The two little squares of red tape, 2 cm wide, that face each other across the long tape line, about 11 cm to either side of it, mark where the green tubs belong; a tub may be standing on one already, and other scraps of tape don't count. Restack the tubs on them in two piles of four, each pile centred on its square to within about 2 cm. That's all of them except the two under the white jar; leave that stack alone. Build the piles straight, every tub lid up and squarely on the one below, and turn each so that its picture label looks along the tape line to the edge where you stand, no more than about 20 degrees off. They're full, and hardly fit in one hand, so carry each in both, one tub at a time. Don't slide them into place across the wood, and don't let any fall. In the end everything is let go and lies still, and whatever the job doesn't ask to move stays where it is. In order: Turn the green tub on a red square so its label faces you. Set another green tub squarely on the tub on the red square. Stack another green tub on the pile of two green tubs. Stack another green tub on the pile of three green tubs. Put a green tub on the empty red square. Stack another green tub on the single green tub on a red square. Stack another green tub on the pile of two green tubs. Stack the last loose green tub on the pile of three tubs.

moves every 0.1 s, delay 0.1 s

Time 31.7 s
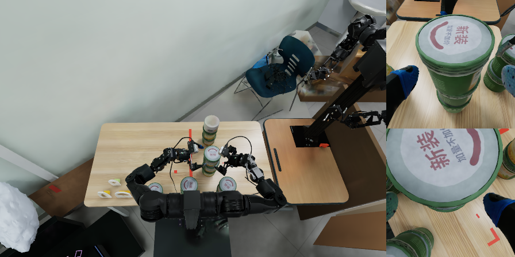C560 R538774358437570533548501588094e593729292 L521767360593535513514500401094e433748317

R510503484497504502500 L479503481499496498500e475489482
R506505485497504503500 L482504481499497499500
R504504486498503502500 L484504482499497499500
R501506484498502502500 L483505480499497499500
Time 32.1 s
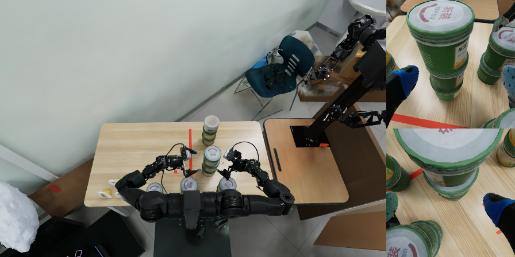C560 R543775352436568536553505584094e595714289 L512769352593534518519499402094e422744307

R499507482498502503500 L482505478499496498500
R493509475499500504500 L474509469498494498500
R488511470500498504500 L467513460498492497500
R478513465501495505500 L463519453498491497500
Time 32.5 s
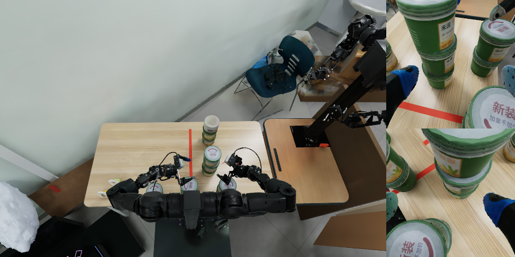C560 R542777345434566536554508584094e595705291 L504771342592531524526498403094e416739297

R471512465502493506500 L463522449497490497500
R466510469503491506500 L469526455497490498500
R463509473505490507500 L474529462498490499500
R467507479505491506500 L483531475500490499500
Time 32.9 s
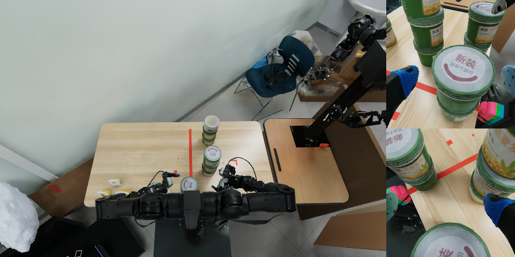C560 R532782332427560531543507590094e595708291 L492780324589527536539496408094e410730285

R471505483504493505500 L487533484501490501500
R472505485505493505500 L493534489502490500500
R469506483505491505500 L495538490502490500500e513530480
R475505486503493504500 L497532492502492501500e513526480
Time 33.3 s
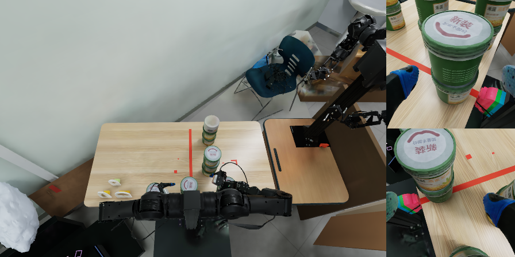C560 R519785324419553524529501596094e595719288 L488795317583526550552498414094e413736281

R481502490502495504500 L496524497502492501500
R490501495501498502500 L497511500502496500500
R495501498 L498503502
L499499502
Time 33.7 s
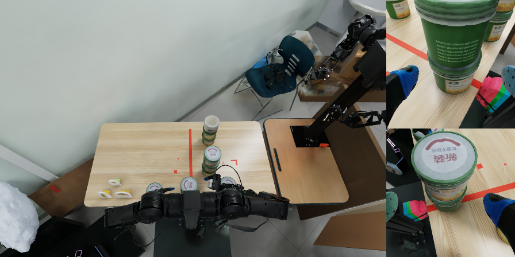C560 R515785321416550521525500597094e594724286 L487801315579526555557499418094e416742277

R498499500
L500499502
L500499502
hold
hold
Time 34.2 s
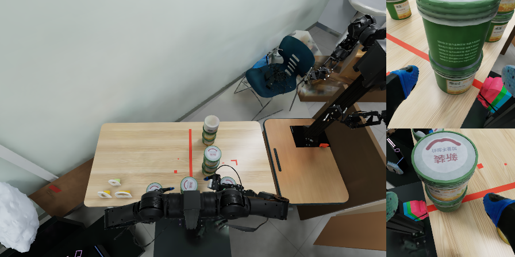C560 R514785321416550521525501597094e594725286 L487801316579526555557500418094e417743277

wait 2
L506501505
L512503509
L521504516
L526506521
L522504518
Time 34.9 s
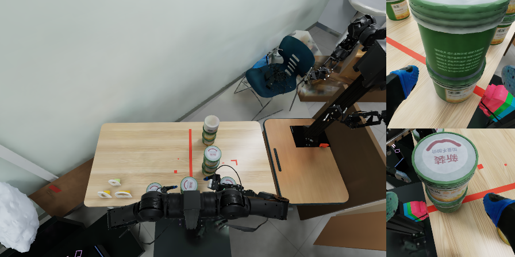C560 R514785321416550521525501597094e594725286 L493803320579526555558499418094e419746278

L515503513
L507503506500500501468
L503501503500500501468
L500501500500500501477
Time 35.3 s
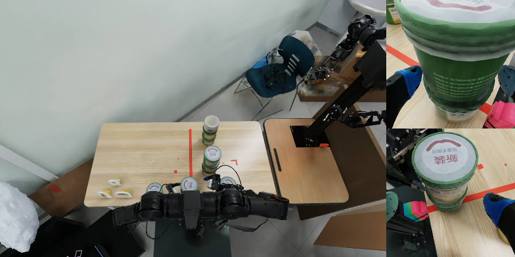C560 R514785321416550521525501597094e594725286 L498804324579525556558500418086e422751279

L500501500500500501477
L500501500499500501477
hold
hold
L499500501500504500490
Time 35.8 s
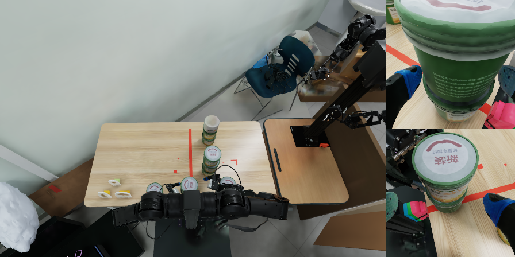C560 R514785321416550521525501597094e594725286 L498804324579526556558500418086e422751280

L499499501500509500490
L498499502500518500490
L498499502501524500490
L497499504501529500490e502501522
